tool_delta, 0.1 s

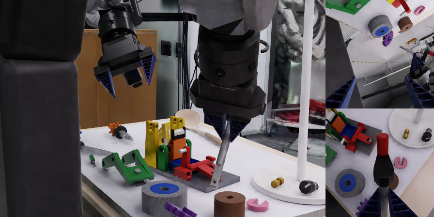R 115 219 809, 10 78 62, 94 14 -33, 14. L -71 172 1036, 23 63 -74, 94 -35 0, 80. Camera 385, 0 21 98, 100 0 0

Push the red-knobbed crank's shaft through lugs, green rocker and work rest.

R506492497501504495486 L495514498499496505501
